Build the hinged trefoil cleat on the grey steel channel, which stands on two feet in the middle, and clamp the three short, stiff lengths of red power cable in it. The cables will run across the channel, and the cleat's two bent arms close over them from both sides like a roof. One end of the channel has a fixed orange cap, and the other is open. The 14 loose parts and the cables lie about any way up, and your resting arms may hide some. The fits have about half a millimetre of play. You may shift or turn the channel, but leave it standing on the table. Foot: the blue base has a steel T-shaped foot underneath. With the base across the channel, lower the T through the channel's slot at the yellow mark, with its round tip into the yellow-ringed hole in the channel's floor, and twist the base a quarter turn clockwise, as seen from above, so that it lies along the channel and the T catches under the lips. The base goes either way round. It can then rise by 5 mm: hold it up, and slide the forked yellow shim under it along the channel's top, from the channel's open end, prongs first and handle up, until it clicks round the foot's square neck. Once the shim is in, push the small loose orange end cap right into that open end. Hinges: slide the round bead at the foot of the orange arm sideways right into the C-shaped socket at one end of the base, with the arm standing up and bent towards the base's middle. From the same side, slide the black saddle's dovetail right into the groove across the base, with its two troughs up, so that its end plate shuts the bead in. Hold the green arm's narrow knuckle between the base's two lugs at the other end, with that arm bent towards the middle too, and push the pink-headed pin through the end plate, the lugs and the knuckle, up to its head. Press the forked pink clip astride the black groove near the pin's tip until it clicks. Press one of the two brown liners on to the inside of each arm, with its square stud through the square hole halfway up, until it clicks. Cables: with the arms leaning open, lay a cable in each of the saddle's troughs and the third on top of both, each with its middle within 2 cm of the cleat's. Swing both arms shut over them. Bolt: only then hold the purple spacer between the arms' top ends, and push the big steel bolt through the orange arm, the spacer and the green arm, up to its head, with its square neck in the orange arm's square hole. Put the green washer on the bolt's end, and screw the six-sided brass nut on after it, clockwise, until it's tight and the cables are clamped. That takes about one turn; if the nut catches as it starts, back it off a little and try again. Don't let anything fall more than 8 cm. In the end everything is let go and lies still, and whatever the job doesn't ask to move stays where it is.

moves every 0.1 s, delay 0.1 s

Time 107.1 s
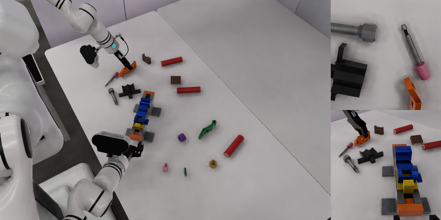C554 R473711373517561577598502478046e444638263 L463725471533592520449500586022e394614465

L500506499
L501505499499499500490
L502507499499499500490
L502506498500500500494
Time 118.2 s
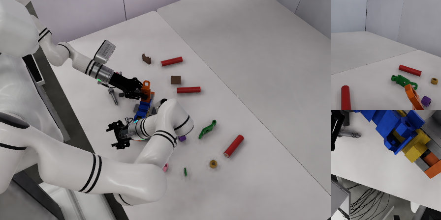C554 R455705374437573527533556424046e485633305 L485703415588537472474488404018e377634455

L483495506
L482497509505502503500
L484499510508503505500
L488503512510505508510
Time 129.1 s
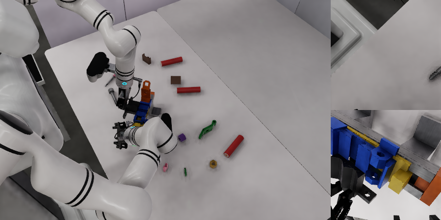C554 R457715383451574545507555417046e477641298 L462711409486599504527500596013e434608433

L505499498
L505499498
L505499498
L505499498
L505499498
L505499498
L505499498
L505499498
L505499498
L505499498
L503499498
L500499499
L499499500
L498500502
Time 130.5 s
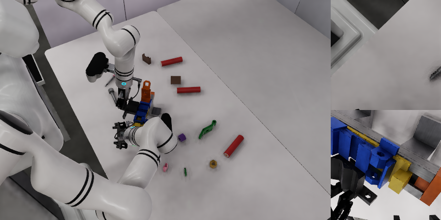C554 R457715383451574545507555417046e477641298 L462710408487599504527500596013e434608434

L498500502
L497500502
L498500502
L499500502
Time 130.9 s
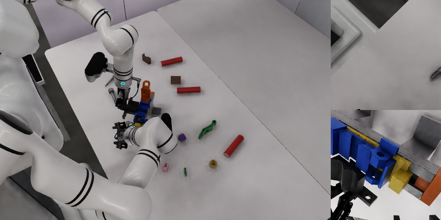C554 R457715383451574545507555417046e477641298 L462710408487599503527500596013e434607435

L499500502
L499500502
L499500502
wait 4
L501500500
L502500499501501500490
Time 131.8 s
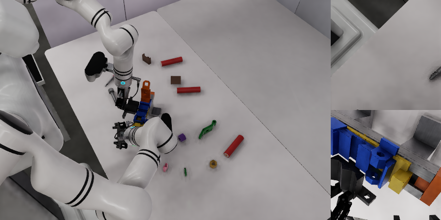C554 R457715383451574545507555417046e477641298 L462710409487599504527500596013e434607434

L503500499
L504500497
L505500498
L505500497
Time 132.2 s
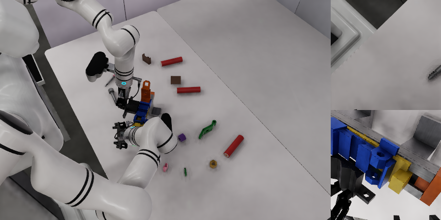C554 R457715383451574545507555417046e477641298 L462710409486599505528499596013e434607433

L505500497
L505500497
L505500496
L505500496
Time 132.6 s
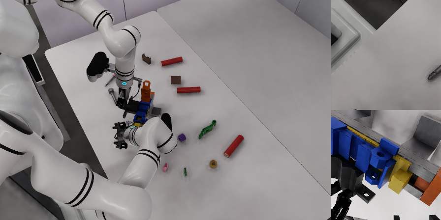C554 R457715383451574545507555417046e477641298 L462711409486599505527499596013e434608433

L505499497
L505499497
L505500497
L504500497
L504500497
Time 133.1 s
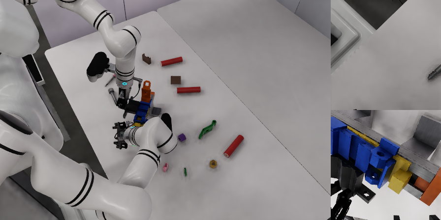C554 R457715383451574545507555417046e477641298 L462711409486599505528499596013e434608433

L504500497
L504500497
L504500497
L504500497
L504500497
L504500497
L502499498
L500499498
L499500499
L497500501
L495500503
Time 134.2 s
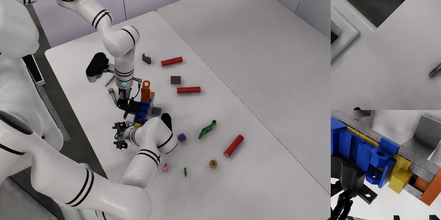C554 R457715383451574545507555417046e477641298 L462710408488599504528499596013e434607433

L496501503
L497501502
L497500502
L497500502
L497500502
L497500502
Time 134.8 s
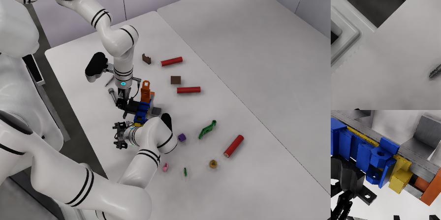C554 R457715383451574545507555417046e477641298 L462710409488599504528499596013e434607434

L498500501
hold
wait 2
L501500499500499500490
L502500498500498501490
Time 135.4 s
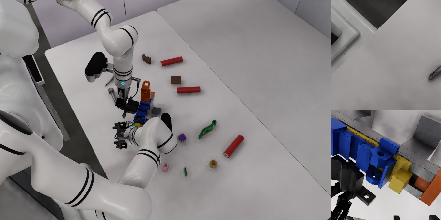C554 R457715383451574545507555417046e477641298 L462710409487599505528499596013e434607434

L503500498
L504500496
L504500496
L505499496
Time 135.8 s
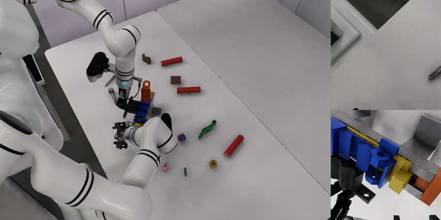C554 R457715383451574545507555417046e477641298 L462710409486599505526499597013e434608433

L505499497
L505500497
L504500497
L504500497
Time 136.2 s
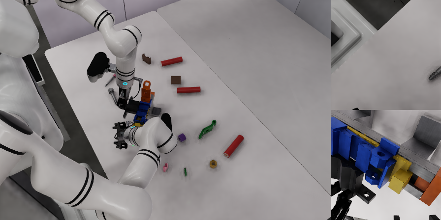C554 R457715383451574545507555417046e477641298 L462710409485599505526499597013e435608432

L505500497
L505500497
L504500497
L504499497
L504499497
L504499497
L504499497
L504499497
L504500497
L502499498
L500499499
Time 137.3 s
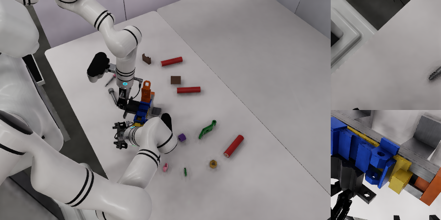C554 R457715383451574545507555417046e477641298 L462710408485599505526499596013e435608432

L498500500
L497500501
L495500502
L497500502
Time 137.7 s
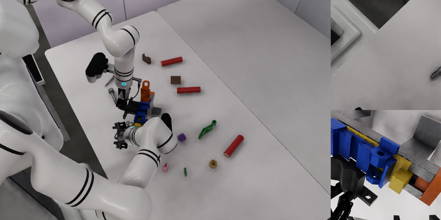C554 R457715383451574545507555417046e477641298 L462710408487599504526499596013e434607433

L498500502
L498500502
L498500502
L498500502
L498501502
L498501502
hold
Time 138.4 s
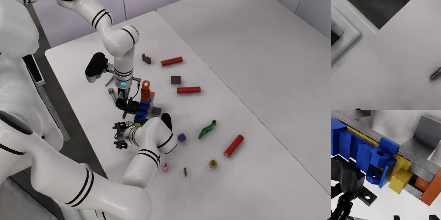C554 R457715383451574545507555417046e477641298 L461710408487599504526499596014e434607433

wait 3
L501500499
L502501498501499500490
L503501498
L503501497
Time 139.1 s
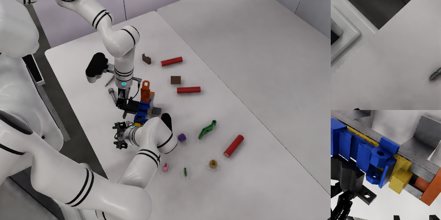C554 R457715383451574545507555417046e477641298 L462710408486599505525498597014e434608433

L504500498
L505500497
L505500497
L505500497
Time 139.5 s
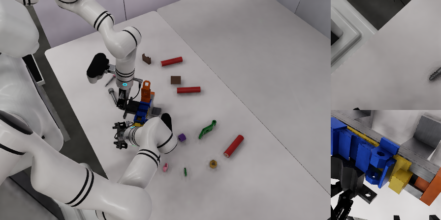C554 R457715383451574545507555417046e477641298 L462711409485599506525498597014e435608432

L505500497
L505500497
L504500497
L504500497
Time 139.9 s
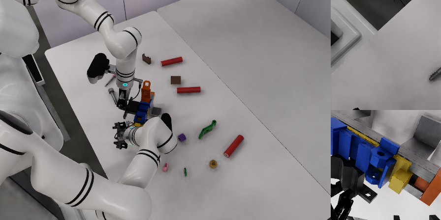C554 R457715383451574545507555417046e477641298 L462711408485599506525498597014e435608431

L504500497
L504500498
L504500498
L504500497
L504500497
L504499498
L504499498
L502500498
L500500498
L498500499
L497500501
L497500502
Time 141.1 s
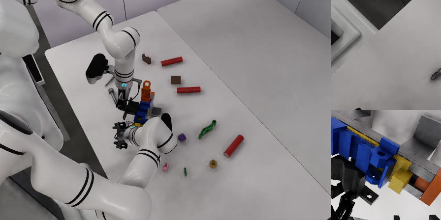C554 R457715383451574545507555417046e477641298 L462711408487599505526499597014e435608432

L498500502
L498500502
L498500502
L498500502
L498500502
L498500501
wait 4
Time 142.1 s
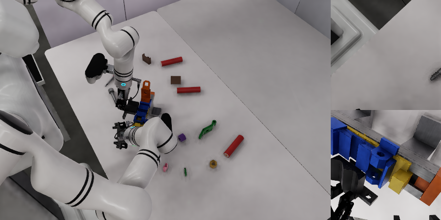C554 R457715383451574545507555417046e477641298 L461710408487599505526498597014e434607433

hold
L501500501500501500490
L502500502499503499490
L504500502
L505500500
L505500499
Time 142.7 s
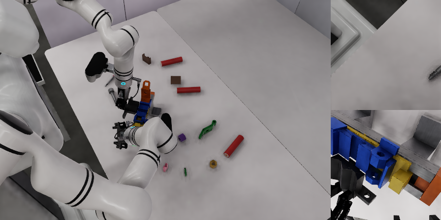C554 R457715383451574545507555417046e477641298 L462711409487599505527499596014e434607434

L505500497
L505500496
L505499497
L505499497
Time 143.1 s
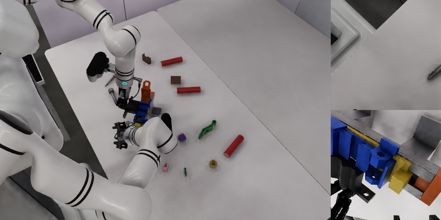C554 R457715383451574545507555417046e477641298 L462711409486599505527499596014e434608433

L505500497
L505500497
L505499497
L504499497
L504499497
L504500497
L504500497
L504500497
L504500497
L504500497
L502499498
L500499498
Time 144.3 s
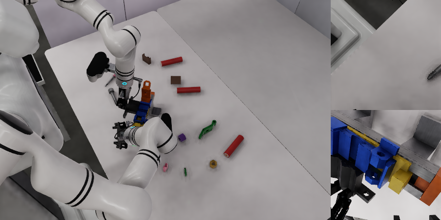C554 R457715383451574545507555417046e477641298 L462711409486599505528499596013e434608433

L498500499
L497500501
L496500503
L497501503
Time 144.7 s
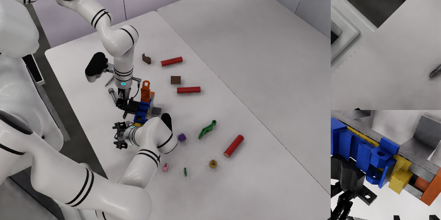C554 R457715383451574545507555417046e477641298 L462710408488599504528499596013e434607434

L497501502
L497501502
L497500502
L498500502
L498500501
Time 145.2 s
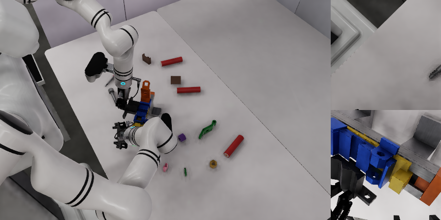C554 R457715383451574545507555417046e477641298 L462710409488599504528499596014e434607434

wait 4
L501500499
L501500497501499501490
L503500497
L504500496
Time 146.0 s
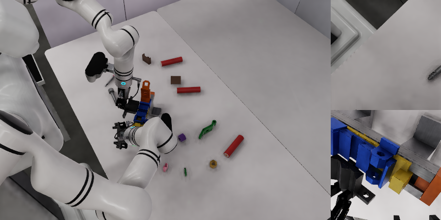C554 R457715383451574545507555417046e477641298 L462710409486599506527498596014e434607433

L504500497
L505500496
L505500496
L505500496
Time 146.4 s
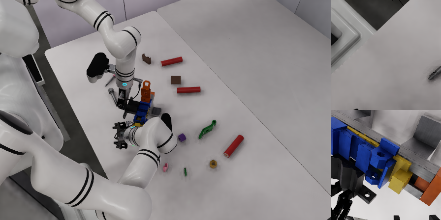C554 R457715383451574545507555417046e477641298 L462710409485599506527498596014e435608432

L505500497
L505500497
L505500496
L505500496
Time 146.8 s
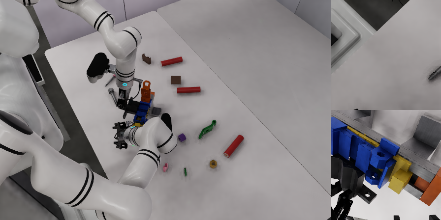C554 R457715383451574545507555417046e477641298 L462711409485599506527498596013e435608431

L504499497
L504499497
L505500497
L505500497
L504500497
L504499497
L504499497
L502499498
L500500499
L499500500
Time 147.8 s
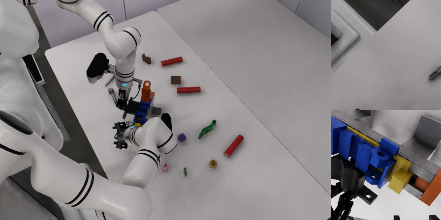C554 R457715383451574545507555417046e477641298 L462710408485599506527498596013e435608432

L497500501
L497500501
L498500502
L498500503
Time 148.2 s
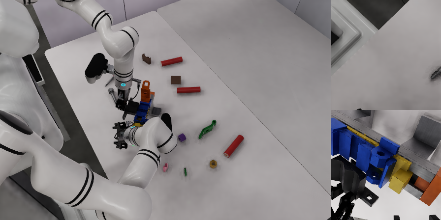C554 R457715383451574545507555417046e477641298 L462710408487599505527499596013e434607433

L498500503
L498500502
L498501502
L498501502
L498500501
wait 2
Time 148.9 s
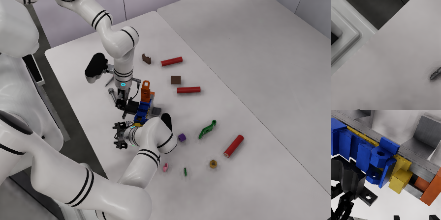C554 R457715383451574545507555417046e477641298 L461710408487599505527498596014e434607433

hold
L500499499500499500490
L501498498
L502498498
L502499498
hold
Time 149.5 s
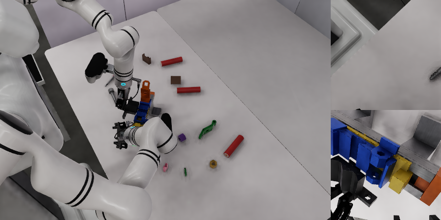C554 R457715383451574545507555417046e477641298 L462710408487599505526498596014e434607433

hold
hold
L502500498
L503500498
L503500498
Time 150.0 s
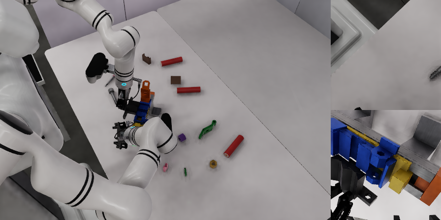C554 R457715383451574545507555417046e477641298 L462710408486599505526498596014e435607432

L504500498
L503499498
L502499499
hold
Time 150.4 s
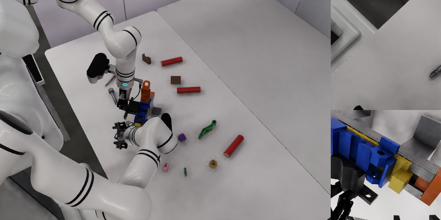C554 R457715383451574545507555417046e477641298 L463710408486599506526498596014e435607431

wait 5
L505500498
L510500497
L511501497500499500490
L510501497
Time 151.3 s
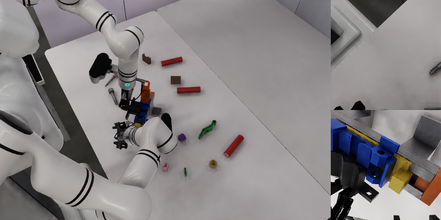C554 R457715383451574545507555417046e477641298 L465710407485599505526499597014e436608429

L509501497
L509501498
L510501497
L510501497
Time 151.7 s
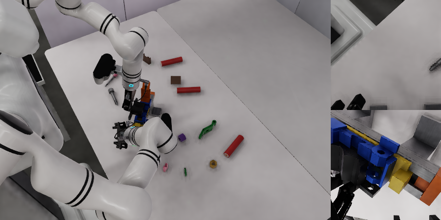C554 R457715383451574545507555417046e477641298 L469710406486599505525499597014e437608425

L505501499
L504501499
hold
hold
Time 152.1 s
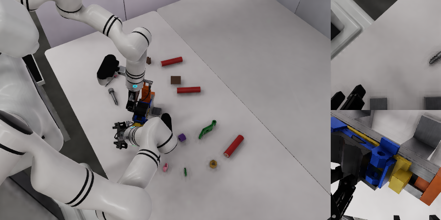C554 R457715383451574545507555417046e477640297 L470710406486599505525499597013e438609422

hold
hold
R504492500501499498500 L500501500500500500514
R507483499502499496500 L500501500500500500506
R517477498504498492500
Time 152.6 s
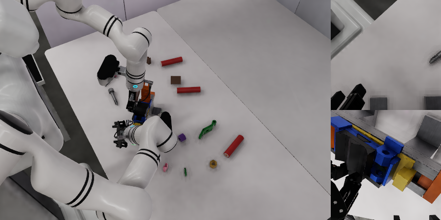C554 R457713383452575546509556418046e478640297 L471710406486599505525499597018e438609422

R524476496505497489500
R518486496503498493500
R520489496503498491478 L499497501
R527484497506497487478 L500495500
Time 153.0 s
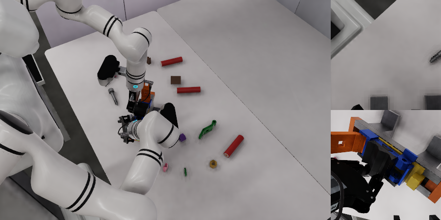C554 R465704382460577549520560422037e481636291 L471710406486599505525499597019e438608422

R522488498504498490487 L501496500
R522493496503498489500 L501489500
R529491497506496485500 L501481501500499500500
R535491497506496483500 L500479509500494499500
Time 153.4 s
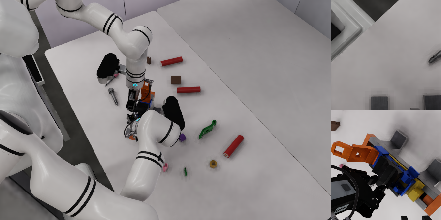C554 R474700382470579553533561428024e482633288 L471707405486599505525499597019e438607423

R535494496505496483500 L497481518501490499500
R534496497504496483500 L493488528501486498508
R534498496504496483500 L490494533500483498508
R534500497504496483500 L489498538500482498505
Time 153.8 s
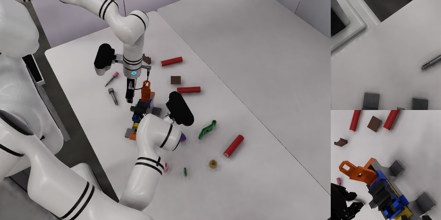C554 R488697381487580558553555436024e482631283 L469701412487599503509498600024e435602433

R535503496503497483500 L489499538501482498500
R534505497502496482500 L488501537501482498500
R532507497501496482500 L488502537501481499500
R532510497501496483500 L488503537500481499500
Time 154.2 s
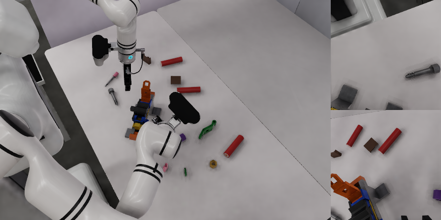C554 R504698381506579561572539442024e480631280 L464701428490599501479497598026e427601447

R532513497500496483500 L488504536500481498500
R531516497500497483500 L487505535500481499500
R530518498500496483500 L488506534500482499500
R517513498500498491500 L492504522500488499500e486507511
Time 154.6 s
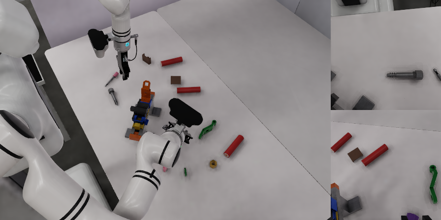C554 R516703380521576562582521447024e478633280 L460703440492600499457497590026e420601454

R516515499499499492500 L492504521500489500500e486508509
R522521499499498488500 L490507525499486500500
R516519499499498491500 L490506524500488500500
R512521500499499493500 L490507525500486500500
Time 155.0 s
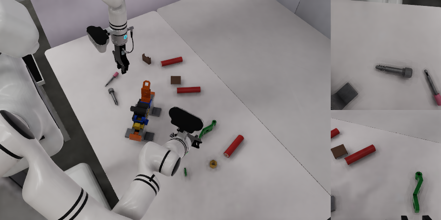C554 R525712379531572562586506450024e475637282 L457705451493600497441498581026e414604458

R513525501499499492500 L490508528500484499500
R506518501500499496500 L491506523500488500500
R501505503 L493506518499490500500
R501498503 L494507517499490500500
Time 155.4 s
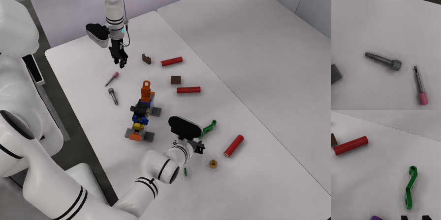C554 R528718379535571562587500451024e474639284 L455708459495600495428500569026e410606461

L492508518500490500500
L495506512500492500500
L496506509499494500500
L497506507499495500500
